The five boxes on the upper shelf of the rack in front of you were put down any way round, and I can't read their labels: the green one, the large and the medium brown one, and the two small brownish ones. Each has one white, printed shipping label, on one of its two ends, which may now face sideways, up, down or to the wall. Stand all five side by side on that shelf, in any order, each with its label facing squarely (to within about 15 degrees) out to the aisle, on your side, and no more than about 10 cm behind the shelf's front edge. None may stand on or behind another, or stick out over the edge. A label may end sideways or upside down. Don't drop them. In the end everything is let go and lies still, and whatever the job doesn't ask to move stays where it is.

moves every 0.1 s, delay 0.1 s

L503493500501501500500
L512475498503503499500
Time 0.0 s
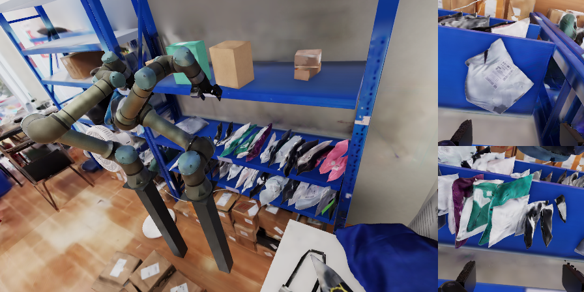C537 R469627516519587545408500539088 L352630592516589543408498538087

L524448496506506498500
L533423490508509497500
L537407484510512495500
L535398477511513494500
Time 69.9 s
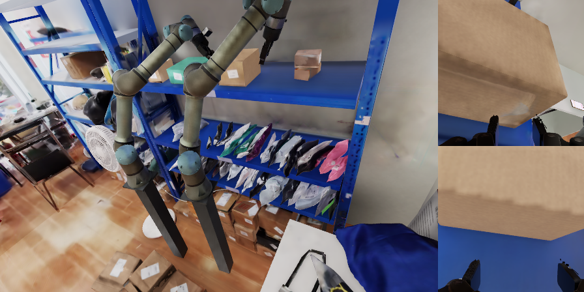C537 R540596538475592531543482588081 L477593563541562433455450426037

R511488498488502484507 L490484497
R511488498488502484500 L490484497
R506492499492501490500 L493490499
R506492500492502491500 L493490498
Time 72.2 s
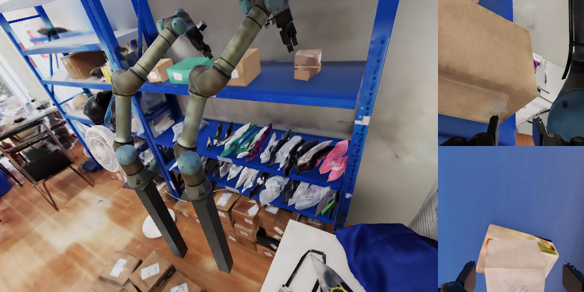C537 R577589532530594485546499589088 L471585561542561433455450426037

hold
R500501500
R499501498499500500500
R502503497
R505505495
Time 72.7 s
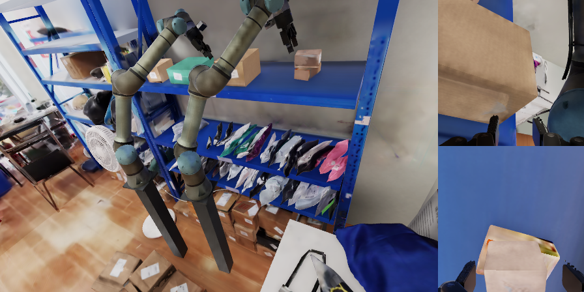C537 R577590532530594484546500589088 L471585561542561433455450426037

R509508495
R509509494
R509508495
R509509495
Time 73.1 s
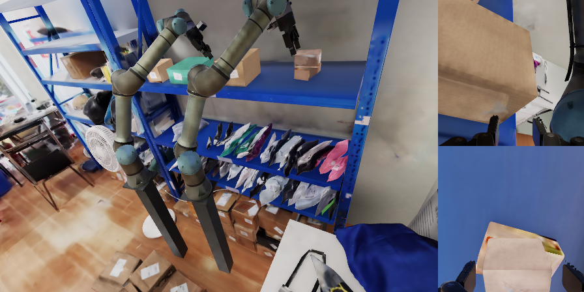C537 R580594530530594484546500589088 L471585561542561433455450426037

R509508495
R509509494
R508508494
R508507495
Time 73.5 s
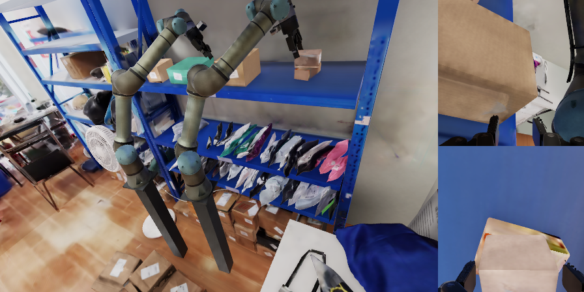C537 R584598528530594484546500589088 L471585561542561433455450426037

R506504497
R506504497
R506506497
R506507496
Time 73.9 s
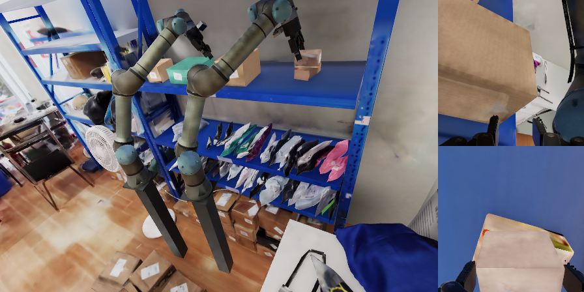C537 R586600527530594484546500589088 L471585561542561433455450426037

R504503498
R503502498
R504502498
R504503498
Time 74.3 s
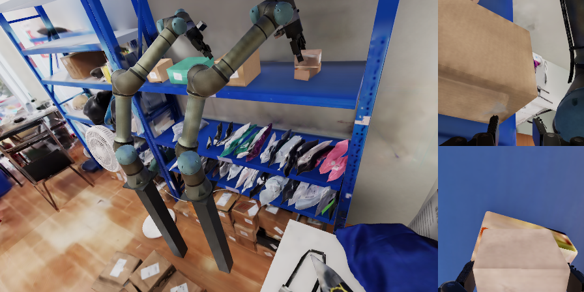C537 R587602526530594484546500589088 L471585561542561433455450426037

R503502498
R503502498
R502501498500500499460
R501499499500500499460
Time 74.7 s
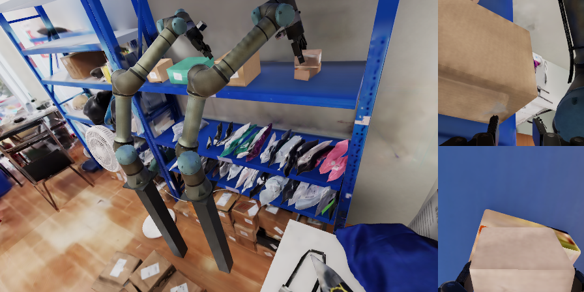C537 R588603526530594484546500589088 L471585561542561433455450426037

R500499500500500500460
R500499500500500500460
R500500500500500500460
R500500500500500500460
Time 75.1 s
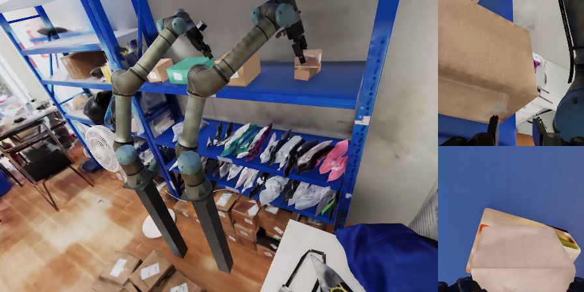C537 R589603526530594484546500589069 L471585561542561433455450426037

R500499500500500500460
hold
hold
hold
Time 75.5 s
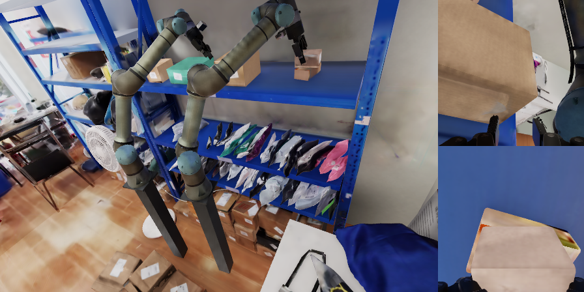C537 R589603526530594484546500589069 L471585561542561433455450426037

hold
R500494500
R500488500
R500484500
R500490500
R500496500
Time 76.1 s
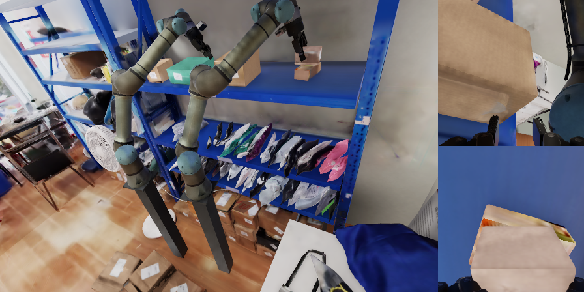C537 R588599526530594484546500589069 L471585561542561433455450426037

hold
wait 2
R495499500500505500490
R489497499500510499490
R484495500500513498490
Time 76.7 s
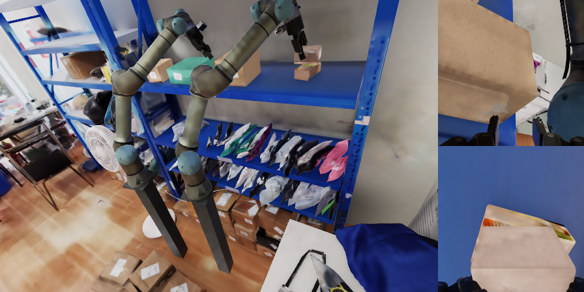C537 R588598525530594483549500587069 L471585561542561433455450426037

R488496500500509498490
R487496500500509499490
R486498499500511500490
R482497499501514499490
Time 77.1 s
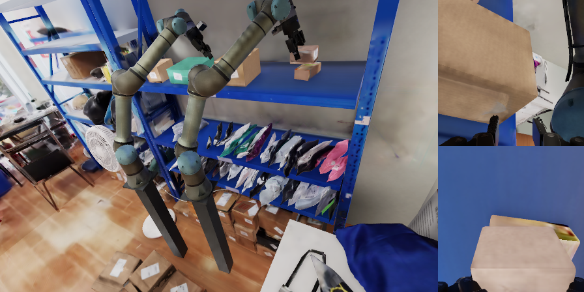C537 R584597525529593480559499581069 L471585561542561433455450426037

R489498500501509499490
R488499500501509499490
R487500500500510499490
R483500500501514499490
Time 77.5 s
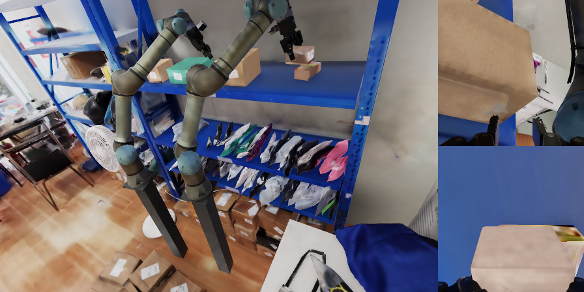C537 R579597525527593477569498572069 L471585561542561433455450426037

R488499499501509500490
R488499499501509500490
R486499500501510499490
R483500500501514499490
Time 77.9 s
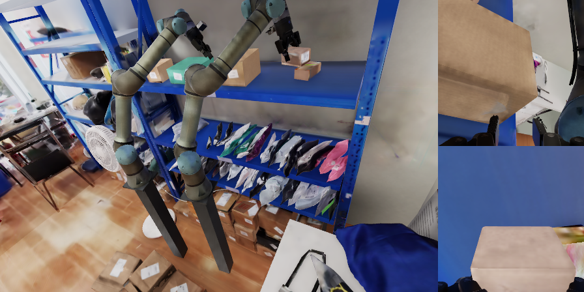C537 R574597525523594474580497560069 L471585561542561433455450426037

R488499500500509499490
R489500499500509500490
R487501499501511500490
R483502499501514499490
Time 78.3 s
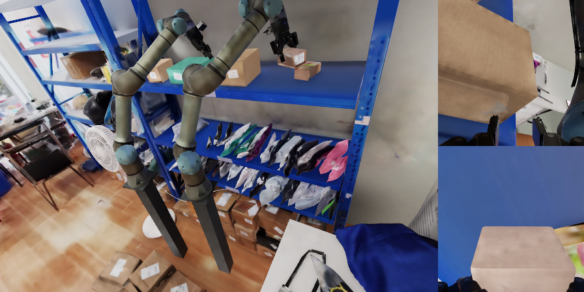C537 R569597525520594471587496549069 L471585561542561433455450426037

R483502500501515499490
R483502499501515500490
R485502498501514500490
R486505498501514500490
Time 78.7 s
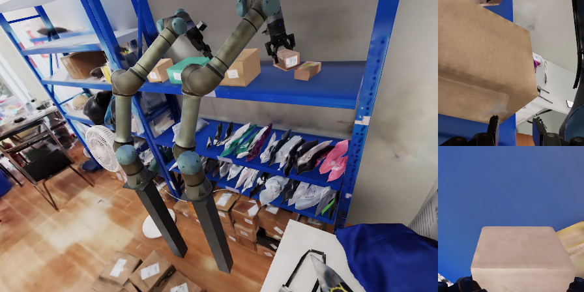C537 R563598524515594469595495531069 L471585561542561433455450426037

R485506498501515500490
R487504498501514501490
R488506497501514501490
R489508496500516501490
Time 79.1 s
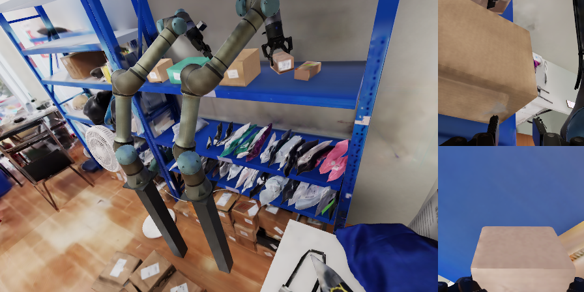C537 R558600524509594468599495513069 L471585561542561433455450426037

R491508496500514501490
R490507496500514501490
R491509495500515502490
R491508496500513502490
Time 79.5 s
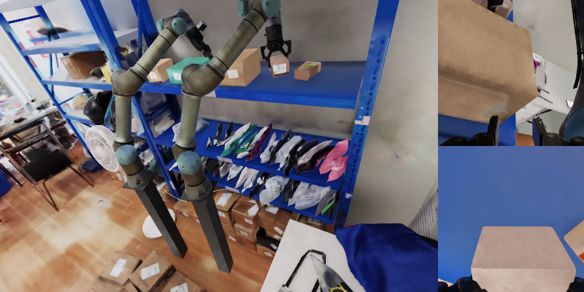C537 R555603522501594467600497495069 L471585561542561433455450426037

R492506496500513501490
R492507496500513501490
R492508495500514501490
R492506496500513501490
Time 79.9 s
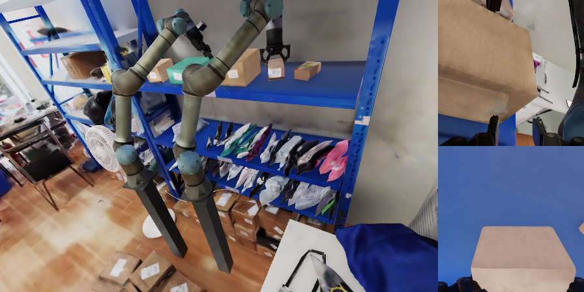C537 R552606521494594467597498477069 L471585561542561433455450426037

R492506496500512501490
R492505496500512501490
R494504497500509501490
R495503497500509501490
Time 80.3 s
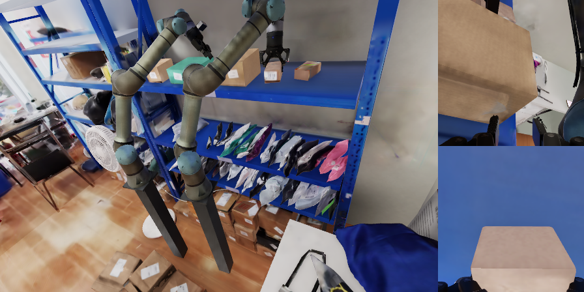C537 R549609520488594468593500463069 L471585561542561433455450426037

R495503497500509500490
R495503497500510500490
R495503498500509500490
R496502498500508500490
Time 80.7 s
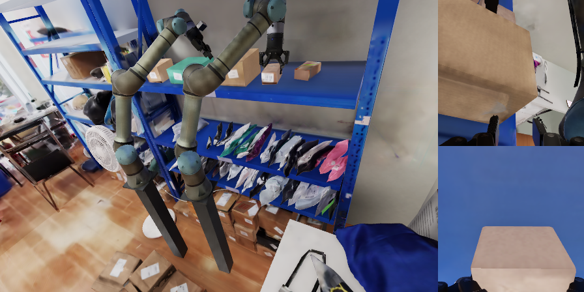C537 R547610519484594470588500452069 L471585561542561433455450426037

R497503499500504500490
R498503499
R499502500
R500502500
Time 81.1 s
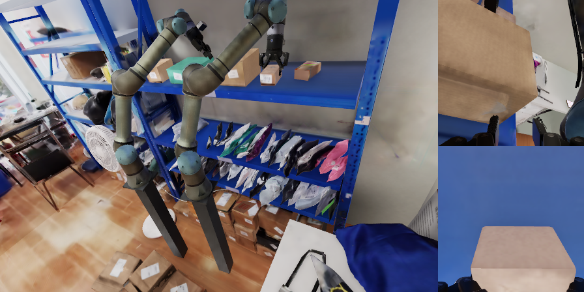C537 R546611518482594471585500448069 L471585561542561433455450426037

R500502500
R500502500
R500501500
R500501500
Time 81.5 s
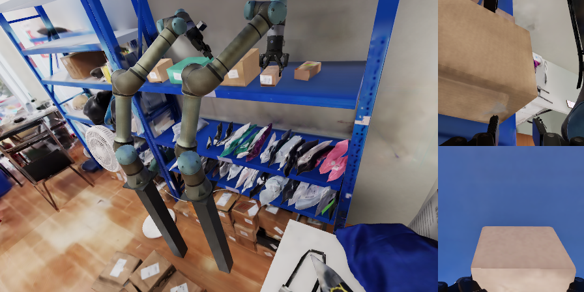C537 R546612518482594471585500448069 L471585561542561433455450426037

R500502500
R500502500
R500502500
R500502500
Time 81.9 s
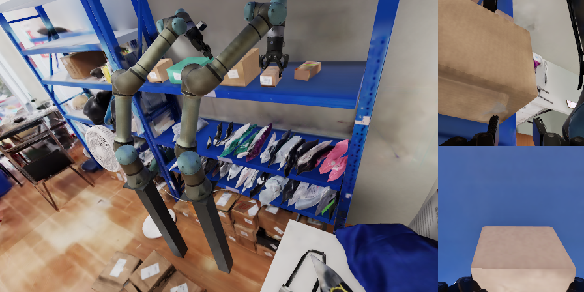C537 R546613518482594471585500448069 L471585561542561433455450426037

hold
R500501500
hold
hold
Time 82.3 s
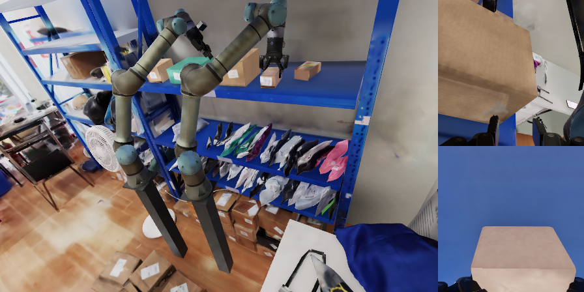C537 R546614518482594471585500448069 L471585561542561433455450426037

hold
hold
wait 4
R500501500500500500519
R500501500500500500519
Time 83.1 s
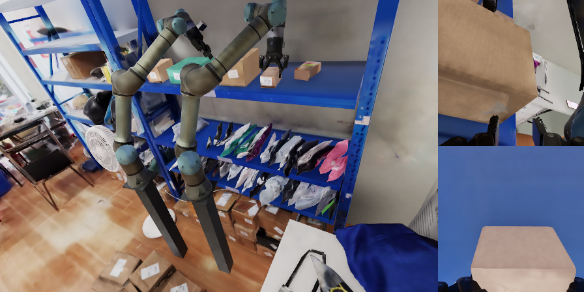C537 R546614518482594471585500448069 L471585561542561433455450426037

R500500500500500500519
R500500500500500500514
hold
hold
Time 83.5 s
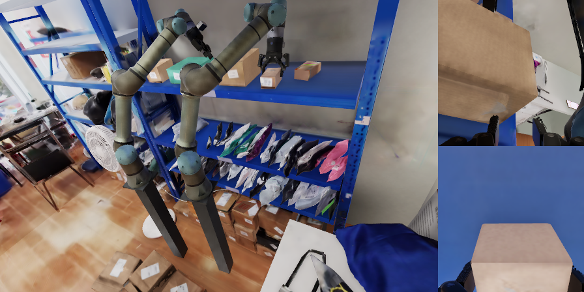C537 R546614518482594471585500448088 L471585561542561433455450426037

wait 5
R500494499
R500488499
R500483499
R500484499
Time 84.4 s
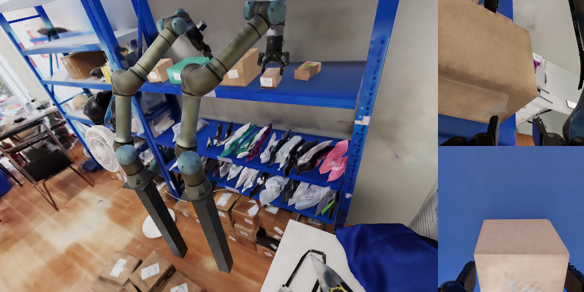C537 R546612518482594471585500448088 L471585561542561433455450426037

R500486498
R500486498
R500485498
R500484499
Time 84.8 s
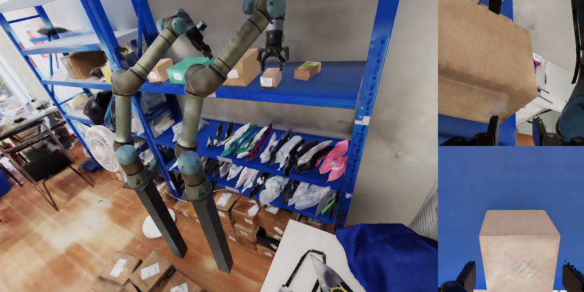C537 R546606518482594471585500448088 L471585561542561433455450426037

R500485499
R500487499
R502491499505503496500
R504495500510505492500
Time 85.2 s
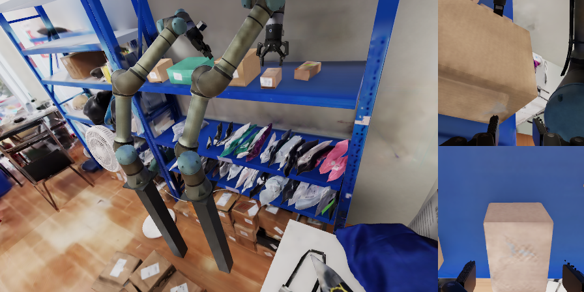C537 R546600518483594471585500448088 L471585561542561433455450426037

R505495501513507488500
R505494501513506487500
R505495501513506486500
R505495501513505486500
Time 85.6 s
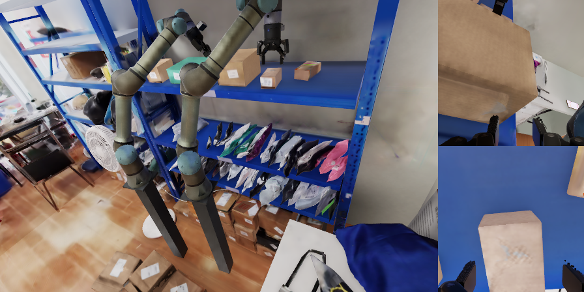C537 R547599518492599485581498442088 L471585561542561433455450426037

R503496500508503491500
R501498500503501497500
hold
hold
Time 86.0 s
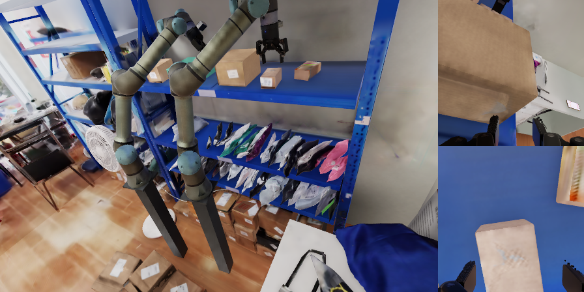C537 R548598518504600497578495438088 L471585561542561433455450426037

hold
R524504503503502498500
R575514507510507495500
R620523506516511492500
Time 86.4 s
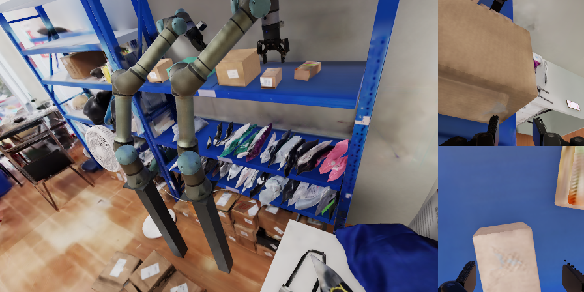C537 R554599519505600499577496437088 L471585561542561433455450426037

R610524502514510493500
R558514499507505496500
R516504499
hold
